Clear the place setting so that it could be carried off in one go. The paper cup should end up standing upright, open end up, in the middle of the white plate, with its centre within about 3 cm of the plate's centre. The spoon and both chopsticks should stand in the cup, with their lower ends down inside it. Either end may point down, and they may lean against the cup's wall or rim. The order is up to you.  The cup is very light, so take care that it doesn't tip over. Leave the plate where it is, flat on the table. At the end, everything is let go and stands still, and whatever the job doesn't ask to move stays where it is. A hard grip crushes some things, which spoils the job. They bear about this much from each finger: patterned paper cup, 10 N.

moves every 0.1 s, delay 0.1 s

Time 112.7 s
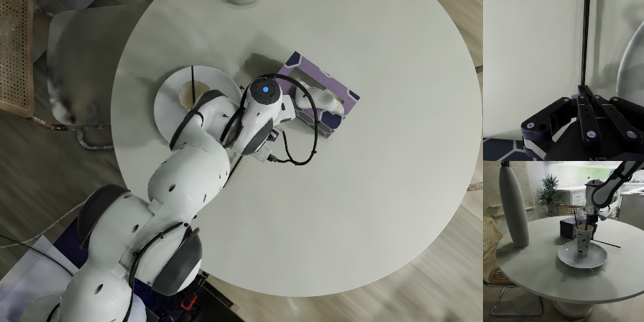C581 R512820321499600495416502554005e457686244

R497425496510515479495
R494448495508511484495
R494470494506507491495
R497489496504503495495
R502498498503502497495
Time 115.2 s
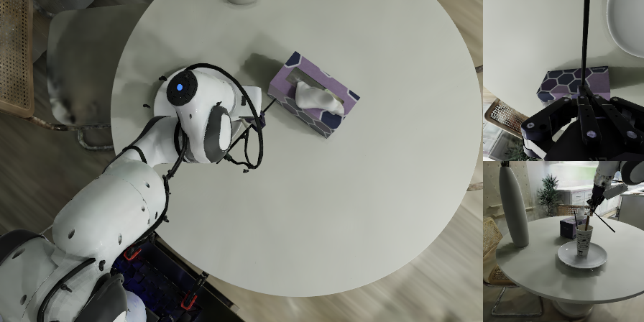C581 R513773324550586511446521581005e434663225

R497433488510517481495
R498432489510517481495
R497434490510518480495
R495435491510518480495
R490440494510517479495
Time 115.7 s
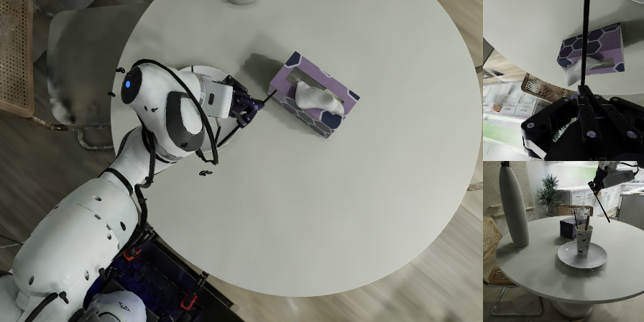C581 R512749322572569509469520593005e428658215

R486443497510517479495
R481449500510517479495
R477454501510517479495
R470462504510517478495
R464468505510517478495
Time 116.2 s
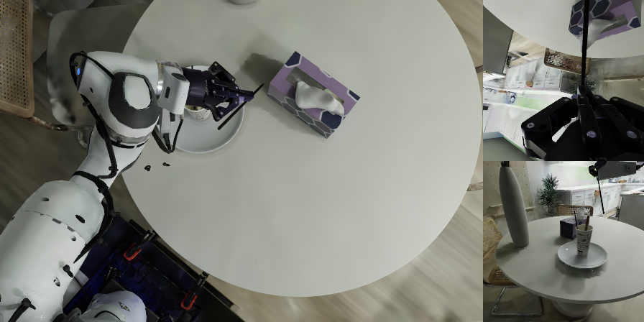C581 R505733322587549503490513599005e425657212

R474479506506513484495
R471487508505512485495
R470491509506513485495
R471493508505513486495
R464495511505513485495
